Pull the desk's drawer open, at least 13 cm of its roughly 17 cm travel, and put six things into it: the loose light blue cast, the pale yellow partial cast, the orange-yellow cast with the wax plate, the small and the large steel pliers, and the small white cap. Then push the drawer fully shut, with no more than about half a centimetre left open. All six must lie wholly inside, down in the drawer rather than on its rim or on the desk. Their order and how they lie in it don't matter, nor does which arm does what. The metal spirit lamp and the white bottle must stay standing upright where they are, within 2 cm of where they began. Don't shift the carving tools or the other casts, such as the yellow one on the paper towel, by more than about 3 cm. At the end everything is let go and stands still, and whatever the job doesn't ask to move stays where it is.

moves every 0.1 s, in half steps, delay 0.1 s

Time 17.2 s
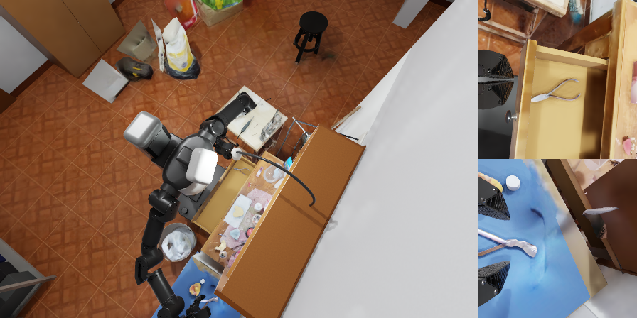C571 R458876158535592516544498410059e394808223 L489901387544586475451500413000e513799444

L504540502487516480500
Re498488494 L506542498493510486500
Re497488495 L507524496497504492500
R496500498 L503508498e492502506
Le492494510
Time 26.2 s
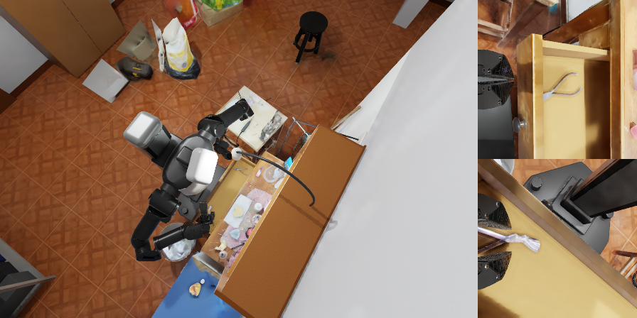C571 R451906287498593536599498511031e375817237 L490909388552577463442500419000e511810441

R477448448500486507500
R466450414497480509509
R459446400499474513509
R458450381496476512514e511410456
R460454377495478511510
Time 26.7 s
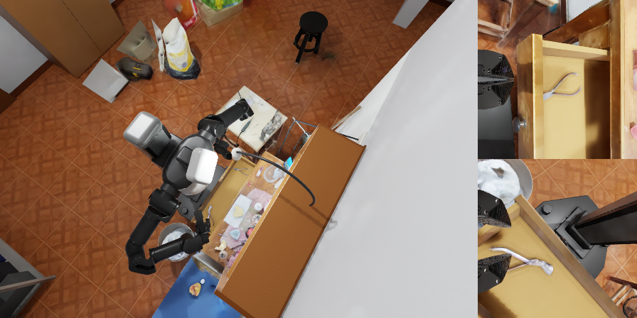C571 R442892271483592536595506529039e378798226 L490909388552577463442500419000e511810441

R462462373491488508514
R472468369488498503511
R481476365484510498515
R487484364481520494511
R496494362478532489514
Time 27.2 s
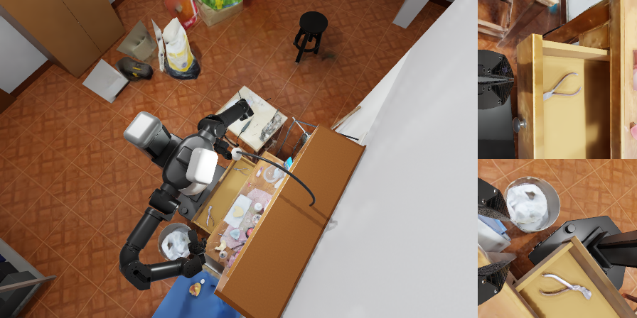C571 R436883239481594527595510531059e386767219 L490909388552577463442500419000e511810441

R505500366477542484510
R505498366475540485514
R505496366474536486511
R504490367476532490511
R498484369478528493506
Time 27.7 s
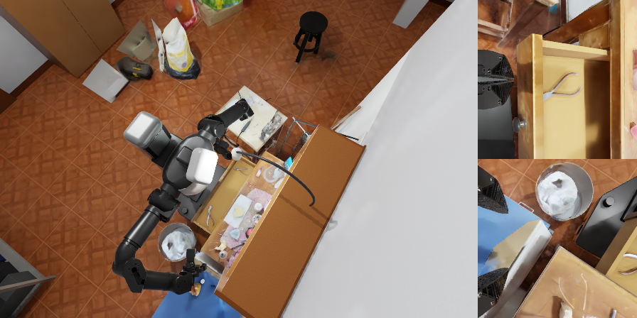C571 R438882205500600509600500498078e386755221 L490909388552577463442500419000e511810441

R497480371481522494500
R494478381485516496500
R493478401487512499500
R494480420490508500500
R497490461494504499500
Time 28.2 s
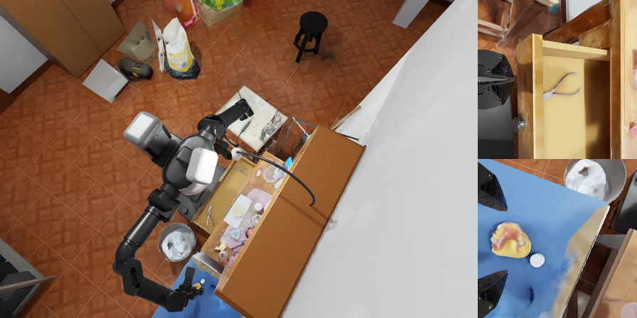C571 R436877175503600494598496482082e385757221 L490909388552577463442500419000e511810441

R500498486
hold
hold
hold
R501514504502510499500
R501526509502520496500
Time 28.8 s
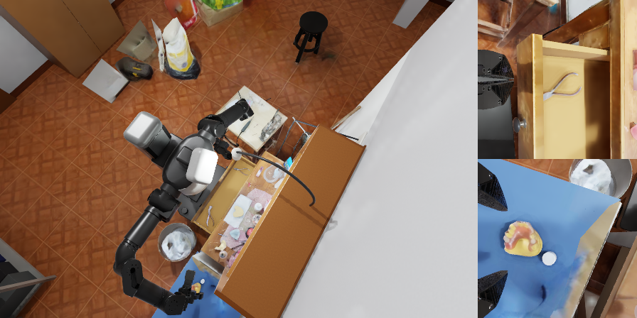C571 R436877172504600492598495479082e385759220 L490909388552577463442500419000e511810441

R500546514503516498500
R498556511503508501500
R498552508
R501542502
R502532499
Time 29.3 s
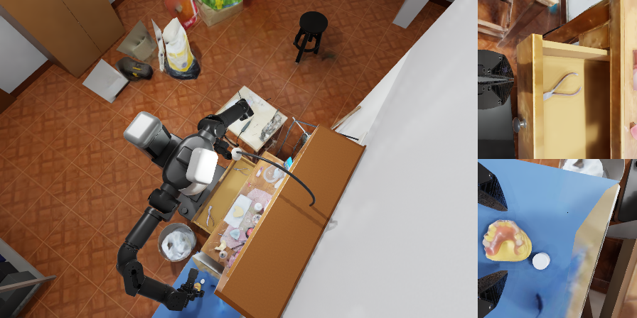C571 R436888174504600493595494471082e384767219 L490909388552577463442500419000e511810441

R500526500
R499512498499500498465
R499504498500500500466
R497500499500500500472
R501500502500500500486
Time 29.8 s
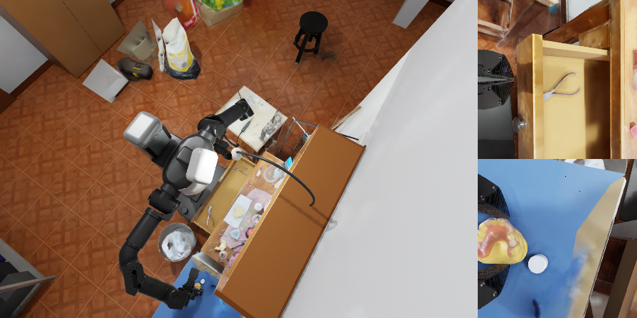C571 R436892173504600493595494471063e383772219 L490909388552577463442500419000e511810441

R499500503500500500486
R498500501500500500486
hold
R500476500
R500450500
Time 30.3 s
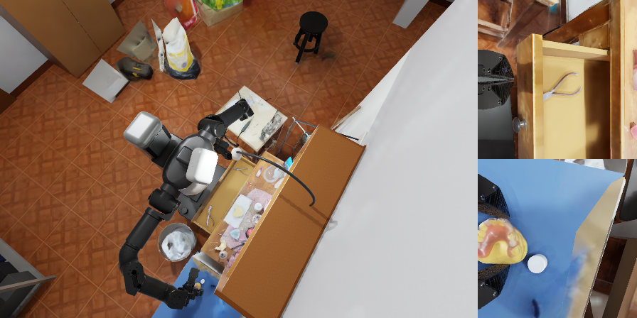C571 R436891174504600493595494470063e383771219 L490909388552577463442500419000e511810441

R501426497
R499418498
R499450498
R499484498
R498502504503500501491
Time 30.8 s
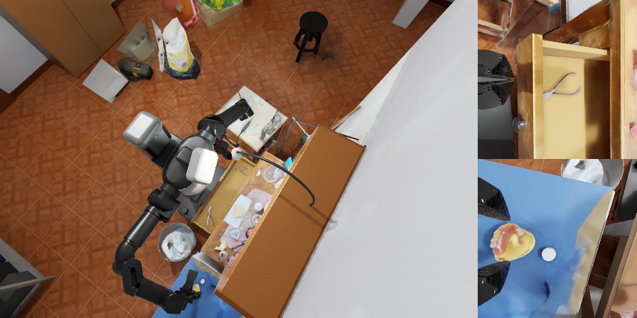C571 R436877173504600493595494471054e385756221 L490909388552577463442500419000e511810441

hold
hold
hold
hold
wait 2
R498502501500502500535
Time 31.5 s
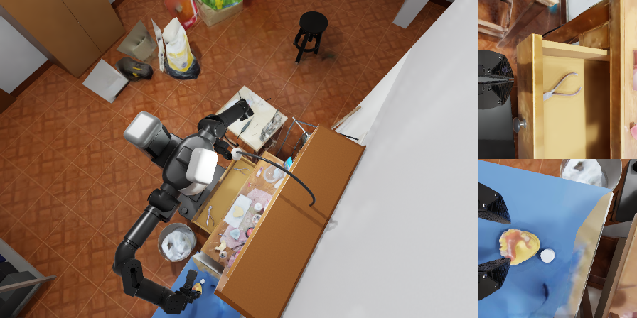C571 R436877173504600494595494471049e385757221 L490909388552577463442500419000e511810441

R498502501500502500535
R500502500500500500527
R500500500500500500511
R502502499498488501500
R502502496498476504500
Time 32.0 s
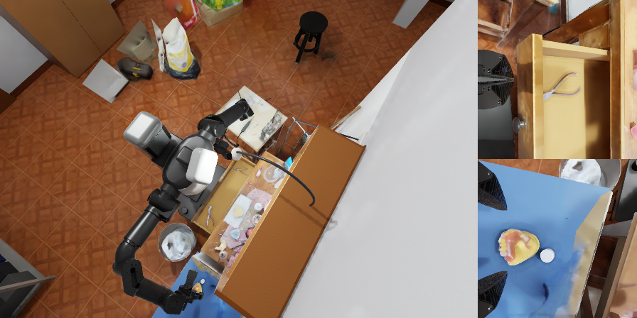C571 R436877174504600494596494472084e385757221 L490909388552577463442500419000e511810441

R505504494499472506500
R506506491499470506500
R506506491498470504500
R506506491498470504500
R507508493498472504500
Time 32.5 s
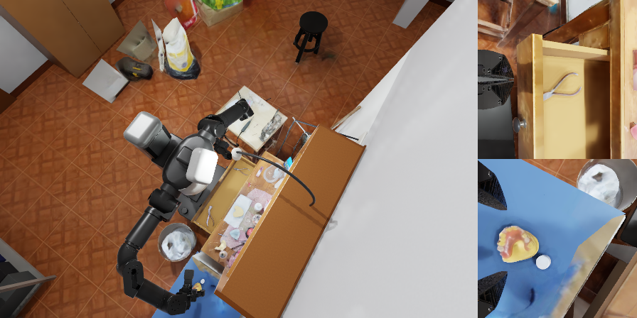C571 R437879173501600493600499499084e386763219 L490909388552577463442500419000e511810441

R507510493498474501500
R507510496498478501500
R507510493498484501500
R505514497498488501500
R502520496498492501500
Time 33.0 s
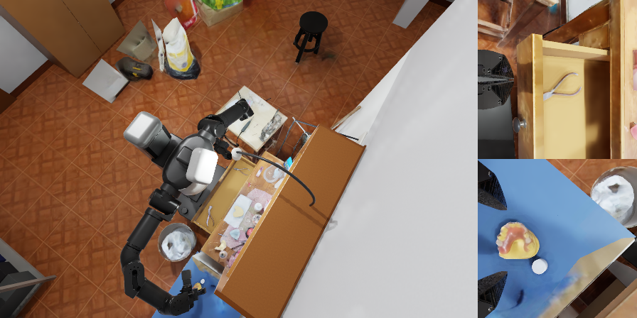C571 R438881171500600492598501519084e387770218 L490909388552577463442500419000e511810441

R500524500
R499524496498496501500
R498526497
R498526497
R497524499
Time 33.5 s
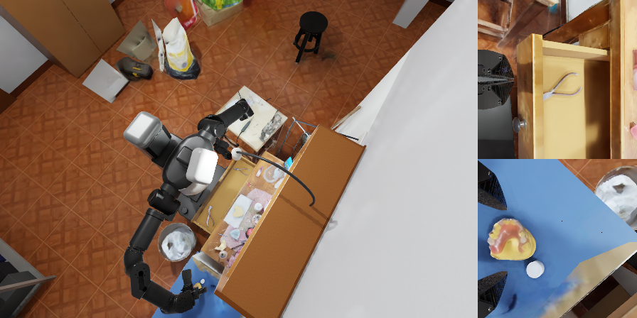C571 R438887171500600492597502523084e391770217 L490909388552577463442500419000e511810441

R498522501
R500518500
R502516499
R502508499500500500463
R502502499500500500463
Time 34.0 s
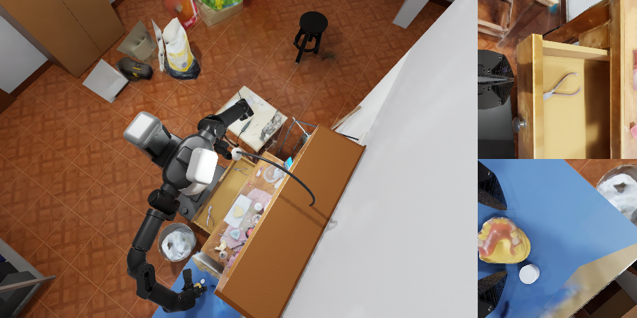C571 R438892171500600492597502523081e395770216 L490909388552577463442500419000e511810441

R503500498500500500470
R503500498500500500487
R503500498500500500487
R503500498499500498486
hold
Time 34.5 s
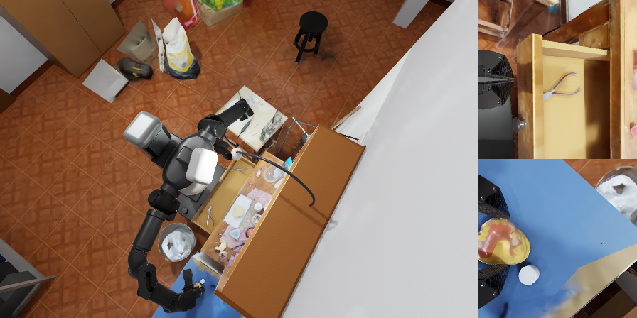C571 R438892171499600492597503522062e396770215 L490909388552577463442500419000e511810441

hold
R503486501
R503474501
R503462501
R503456501
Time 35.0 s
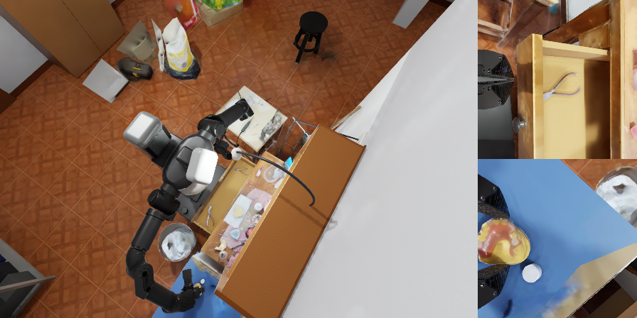C571 R438889171499600492597503522062e393770216 L490909388552577463442500419000e511810441

R506454498
R508456497
R506462498
R507466500
R506480498
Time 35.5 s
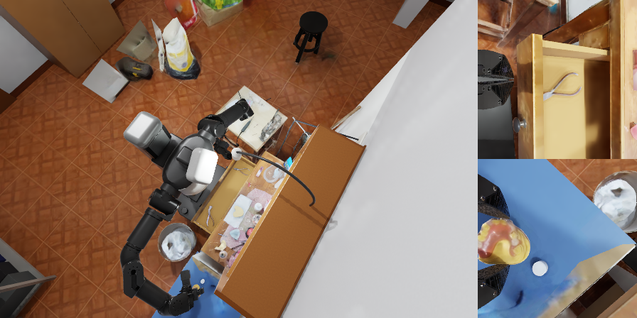C571 R438879171500600492597502522062e386771218 L490909388552577463442500419000e511810441

R503492498e496508501
Re497510499
hold
R502496496
hold
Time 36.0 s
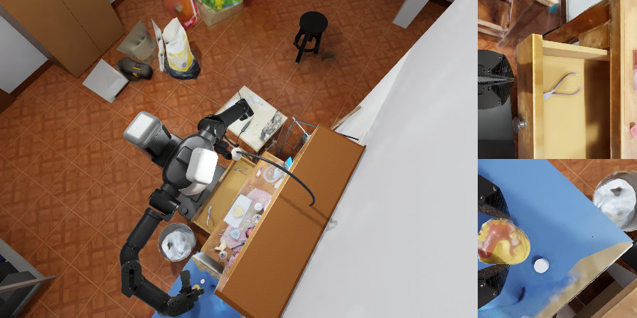C571 R438877171500600492597502522062e384772219 L490909388552577463442500419000e511810441

hold
hold
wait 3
R501506530503494505490
R503510558507488510490
R508510594512480518490
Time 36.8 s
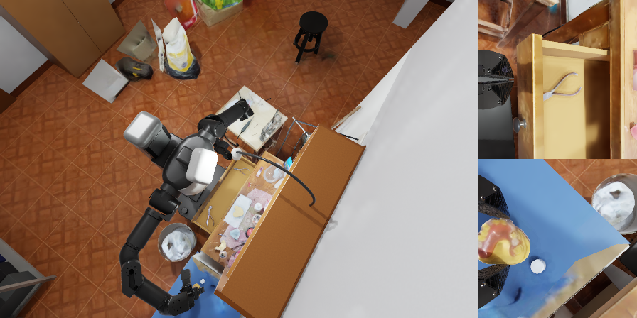C571 R438878174498600493597504525062e385771218 L490909388552577463442500419000e511810441

R507506609513476523490
R509506627515472526490
R505504632516470530490
R503504633514466531490
R499506634512466533490
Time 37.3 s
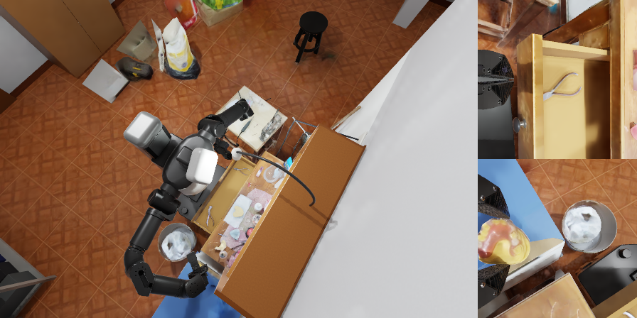C571 R440879203476597501586521547062e396764216 L490909388552577463442500419000e511810441

R502508634510468529490
R508510633509466523490e598494499
R513512634507468517490e594506504
R519514635505472514490
R524518631504474507490
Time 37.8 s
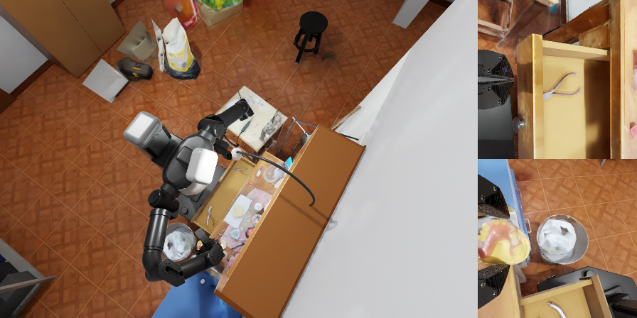C571 R443881236456590497564533569062e421760216 L490909388552577463442500419000e511810441

R529524628503476501490
R538530627503482491490
R542532626503484483490e575542524
R547536618505486475490e562548523
R550538620507488471490
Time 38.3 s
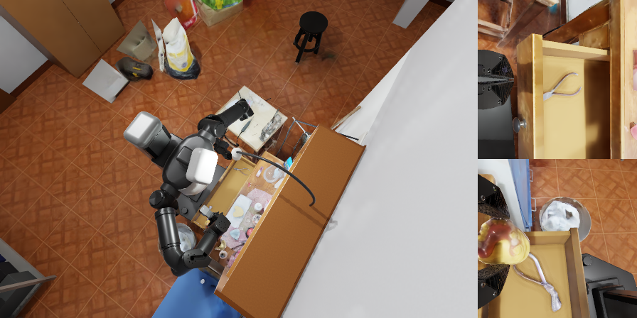C571 R455888266465593491555528579062e445767222 L490909388552577463442500419000e511810441

R553540617507488468490
R553544614508486466490
R544544603509488470490
R536542596509488474490
R526544570506490481490
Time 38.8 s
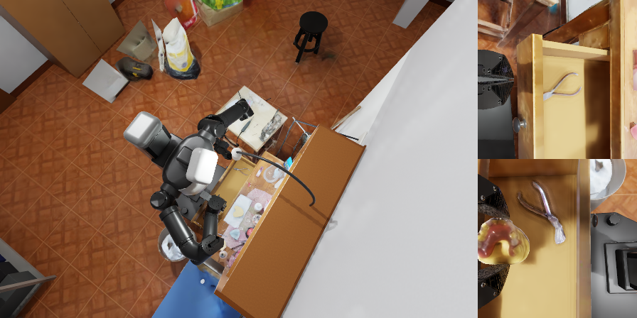C571 R470899293496600493553508585062e460780232 L490909388552577463442500419000e511810441

R515546548504492488490e516560528
R505550518501496494490e502554513
R496554508
R497548502
R496540501
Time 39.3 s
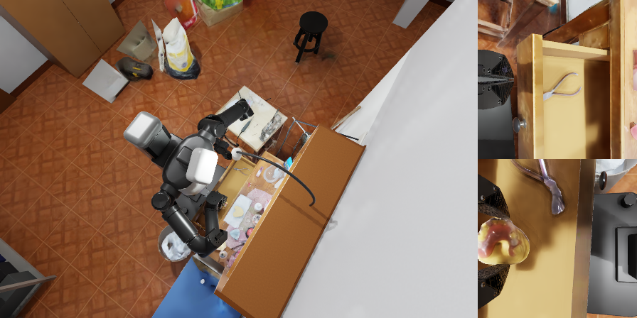C571 R474911301505600496549501587062e464793238 L490909388552577463442500419000e511810441

R497532499e487530499
R497526499e485530496
R496516501501502502514
R498504501500500500511
R500500500500500500508
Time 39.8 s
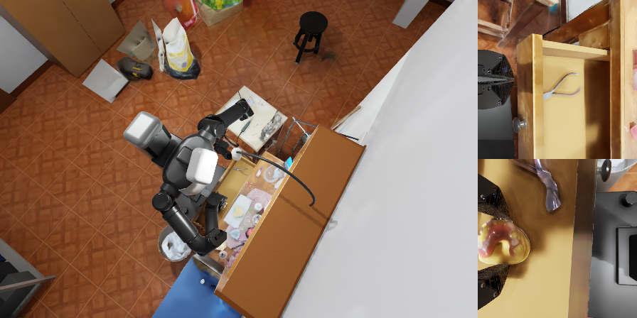C571 R474917301504600496549501587066e463798238 L490909388552577463442500419000e511810441

hold
hold
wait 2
R498476501
R499452503
R503432501
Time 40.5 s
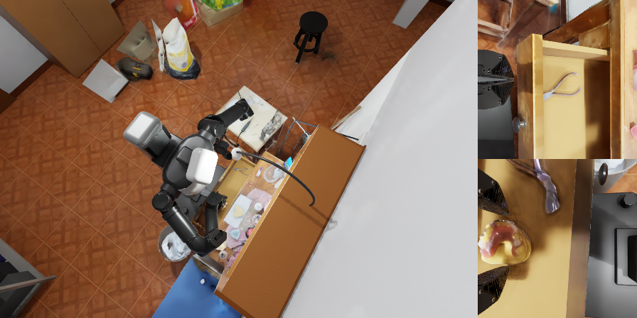C571 R473914301504600496549502587072e462797237 L490909388552577463442500419000e511810441

R503426498
R495436482501508504500
R486448466501516509500e456470457
R473454436502528513500e427468439
R462456419504538519500
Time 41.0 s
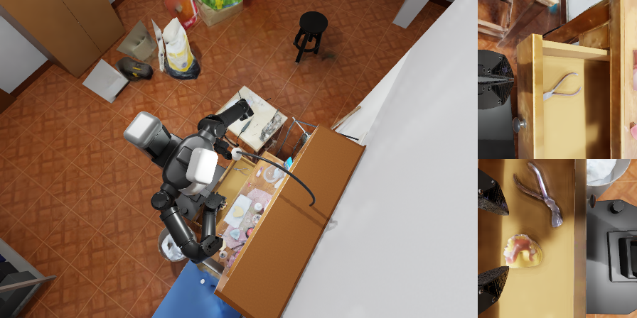C571 R470899296498600496556504583072e455787229 L490909388552577463442500419000e511810441

R459458400504544524500
R455456395507544524500
R458460386509546523495
R457464384510546522495
R460466380510546518494
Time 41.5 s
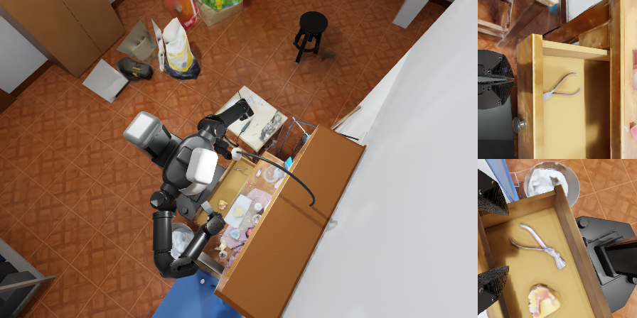C571 R457889271475596509580515558070e424777215 L490909388552577463442500419000e511810441

R460468380510544515500
R464470379508542509500
R469472376506538505500
R475474374501534502495
R481478373498532497500
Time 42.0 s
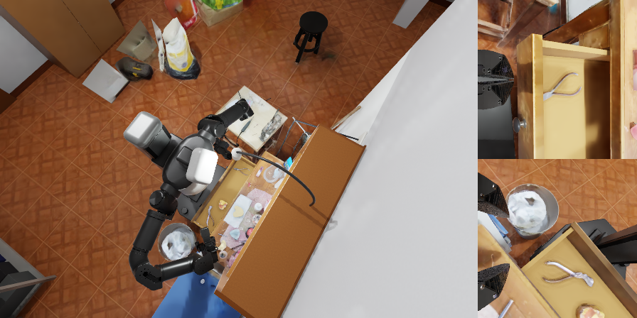C571 R446880241471592527594521529065e394777216 L490909388552577463442500419000e511810441

R490478371490526490495
R498482369484520487500
R506484370478514481500
R511486367473510478500
R512490376473508478500
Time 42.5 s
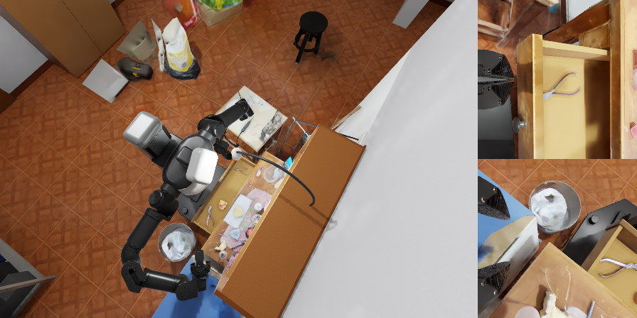C571 R445876208486597519599512510060e382779219 L490909388552577463442500419000e511810441

R511494381474506479500
R507502403480506485500
R502510421486506490500
R499508460494502495500
R495504489
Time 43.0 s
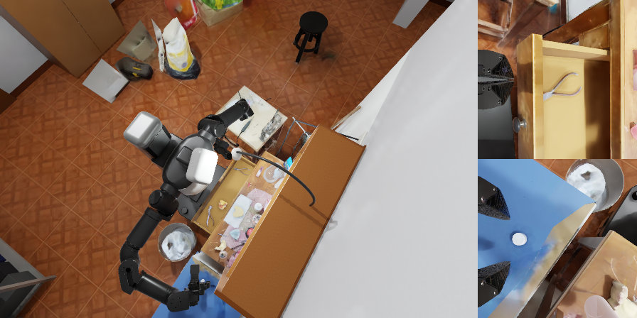C571 R447876183502600501600498504060e381779220 L490909388552577463442500419000e511810441

hold
hold
hold
R499522503498500501487
R499544506499500503487
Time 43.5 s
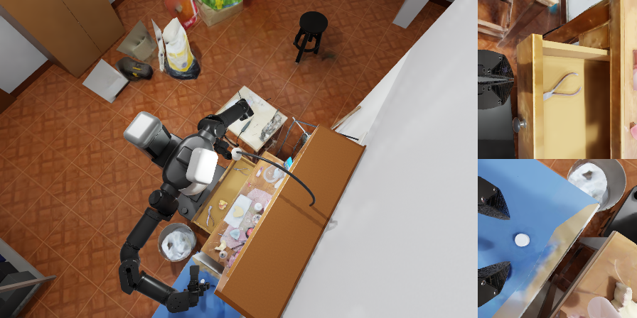C571 R447877182502600501600498504058e381779220 L490909388552577463442500419000e511810441

R497550509502500503488
R497548502501500502494
R496542501
R496534501
R497526499
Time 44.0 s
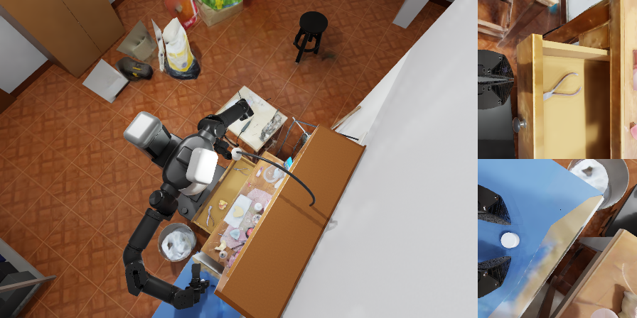C571 R447888183502600501600498504045e386779218 L490909388552577463442500419000e511810441

R499522498
R499512498498500501464
R498504501498500501464
R501502502500500500473
R501500502500500500486
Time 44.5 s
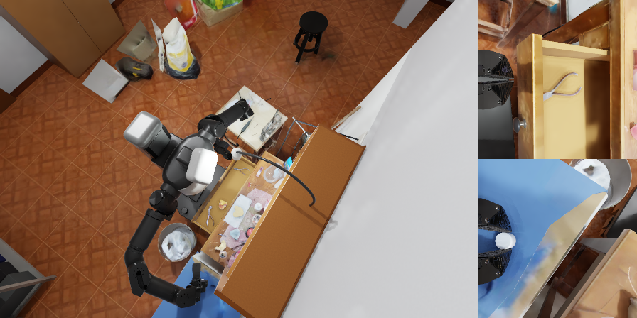C571 R447891183501600501600499504023e387779218 L490909388552577463442500419000e511810441

R500500500500500500486
R501500502500500500486
R501474502
R501450502
R508426497
R511414498
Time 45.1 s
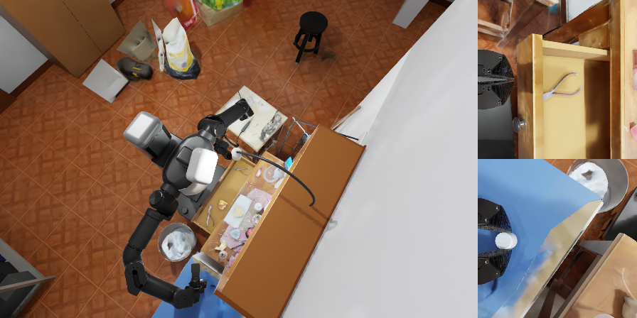C571 R445885183500600501600500504023e384779219 L490909388552577463442500419000e511810441

R512446497
R513480498
R504496502
hold
hold
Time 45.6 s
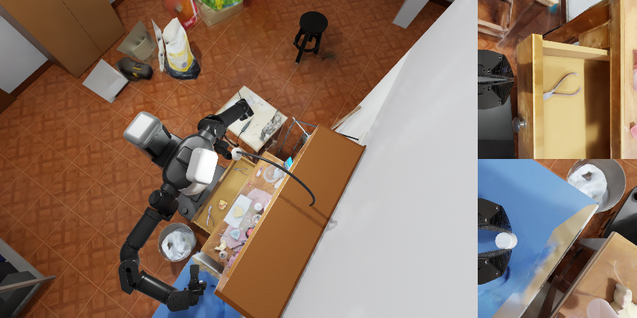C571 R446877183501600501600499504023e380780220 L490909388552577463442500419000e511810441

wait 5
R506500527500492500490
R512500557501484502490
R519500589503474501490
R523500605502468499490
R526504620503464501490
R526504627505462504490
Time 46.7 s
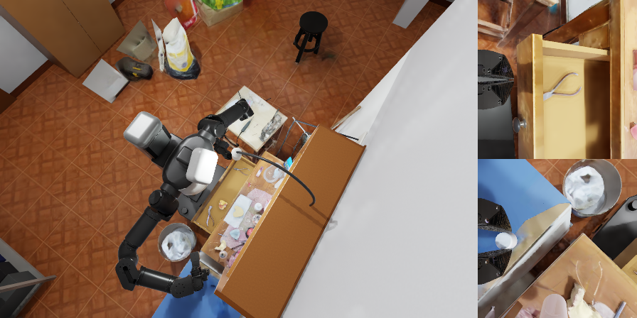C571 R451876202501600502597499523023e378781222 L490909388552577463442500419000e511810441

R526506630509460506490
R524510628510460508490
R522516625512460514490
R519518625516460520490
R519524620513460520490
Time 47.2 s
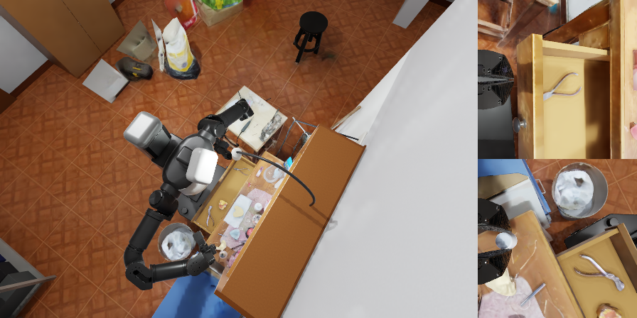C571 R458878234491599510584502555023e390777217 L490909388552577463442500419000e511810441

R519532617510460518490
R518534623502462503490
R521532624497466488490
R516536622495470479490
R514540614495474475490
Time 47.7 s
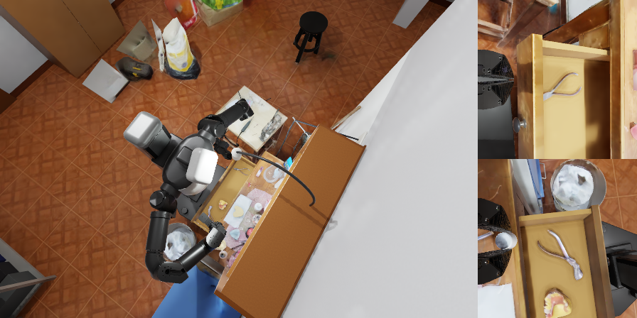C571 R466886263487599506563503578023e419775214 L490909388552577463442500419000e511810441

R503554590499480481490
R497568567500484490490
R494578533499492496490
R491582516
R489574502
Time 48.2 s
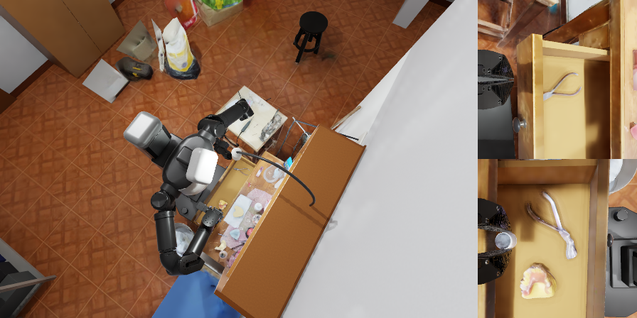C571 R469901280501600503552497585023e433785217 L490909388552577463442500419000e511810441

R492562503
R494550502
R496542501
R497532502
R497528502
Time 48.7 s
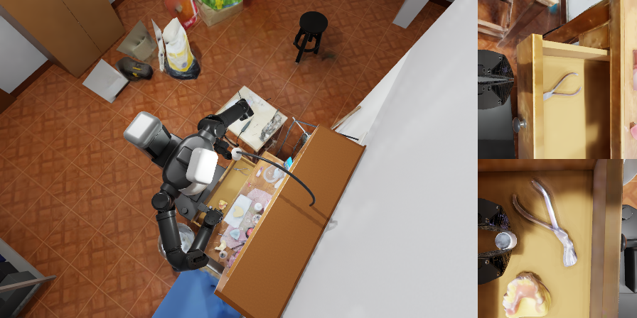C571 R468914280500600503552497585023e438792220 L490909388552577463442500419000e511810441

R497516502500500500514
R497508499500500500514
R498504501500500500511
R498502501500500500505
hold
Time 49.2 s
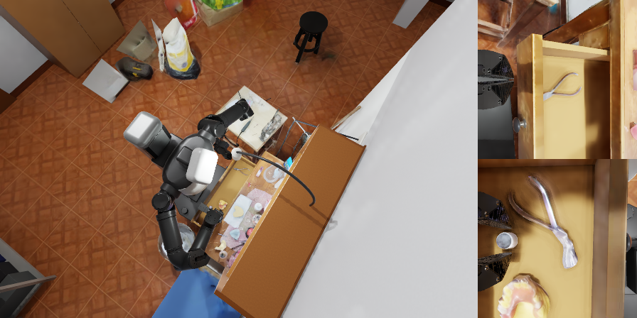C571 R468916280500600503552497585035e438793221 L490909388552577463442500419000e511810441

hold
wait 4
R498476501
R498450501
R503426498500510500500
R506414498499518498500
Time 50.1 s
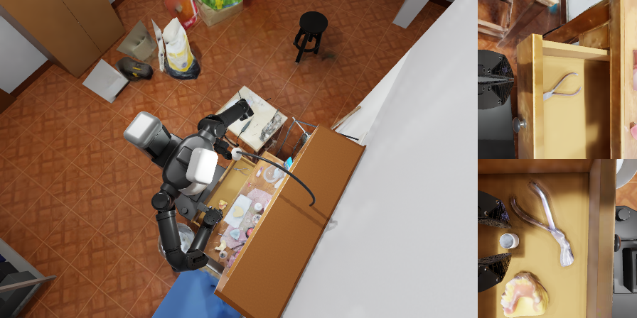C571 R467910280499600503553498585036e436790219 L490909388552577463442500419000e511810441

R508400487500528500506
R505390475501536502506
R513394448502540503515
R511402434506540505512
R520430426501546502515
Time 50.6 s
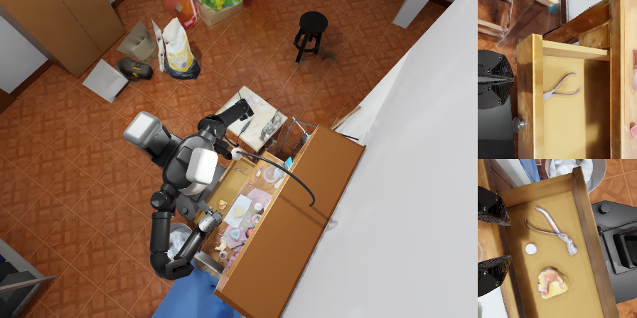C571 R466886273495600505576500566046e420780214 L490909388552577463442500419000e511810441

R523452431499548498510
R518476442497550499511
R521490442495554496507
R517500450493554497509
R517508457494554499506
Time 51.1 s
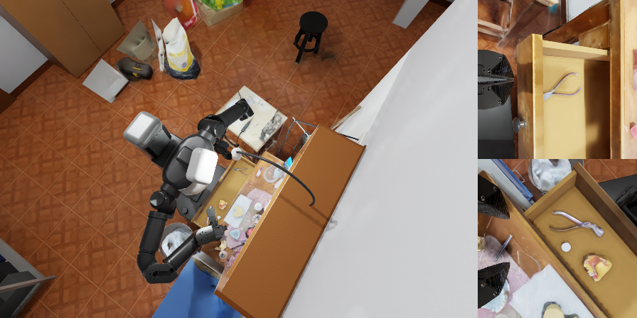C571 R471877256498600504597501524063e407777214 L490909388552577463442500419000e511810441

R519512463493552500506
R519514460491552501500
R520512462493552500500
R521510459493554500500
R520502462492550503500
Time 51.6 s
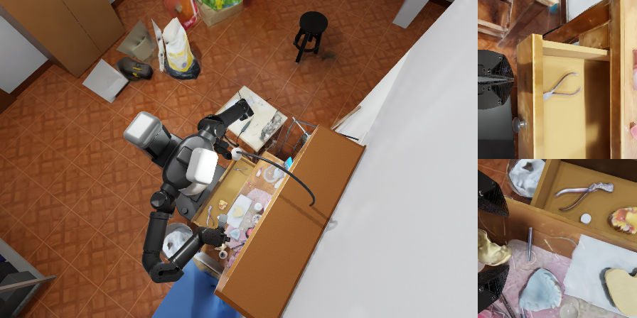C571 R474881245498600497596502473069e412779214 L490909388552577463442500419000e511810441

R521496464494548502500
R520486469496540501500
R516480474498532501500
R513486487499516498500
R508494494
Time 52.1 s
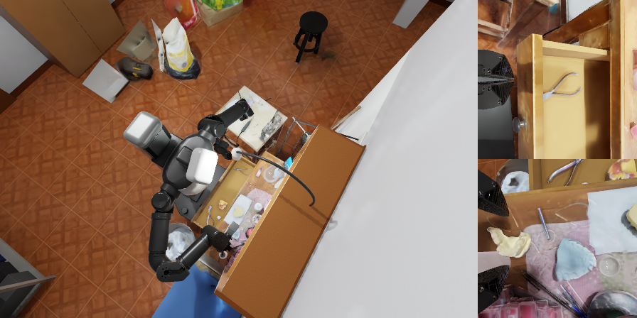C571 R478878237494600494581502441069e419783214 L490909388552577463442500419000e511810441

hold
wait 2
R503514501501508502500
R506528501501516502500
R503544501501510502500
R500550500
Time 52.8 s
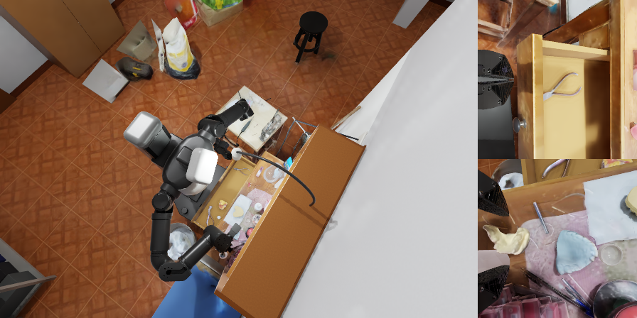C571 R479882237493600495576502435069e421786215 L490909388552577463442500419000e511810441

R496546498
R494540499
R494532499
R496526498
R499514498500502500461
